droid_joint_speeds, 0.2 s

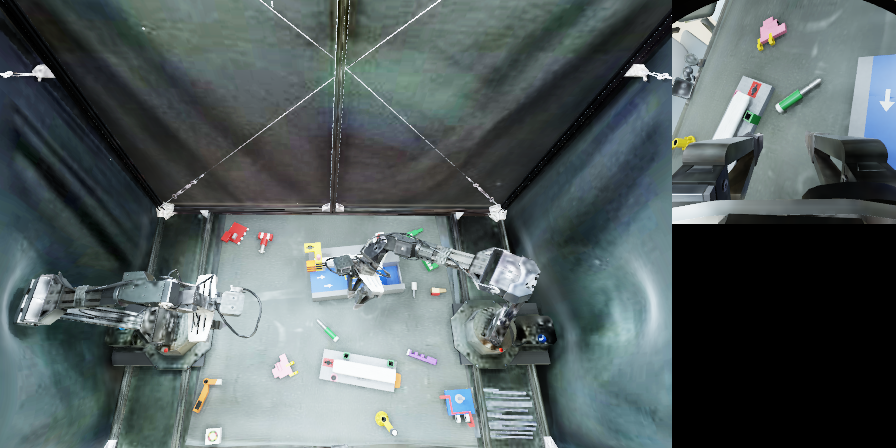R joints -32 12 17 50 66 -65, 77 -56 122, -56 40 -72, 83 29 -48, 36. L joints 0 -43 32 0 83 0, 3 282 253, -1 -30 -95, 100 -1 0, 29. Camera -204 28 1219, 43 -3 -90, -1 -100 3

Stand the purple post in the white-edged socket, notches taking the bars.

[0.54, -0.23, 0.38, -0.56, -0.04, 1.22, 0.40, 0.00, 0.00, 0.00, 0.00, 0.00, 0.00, 0.54]
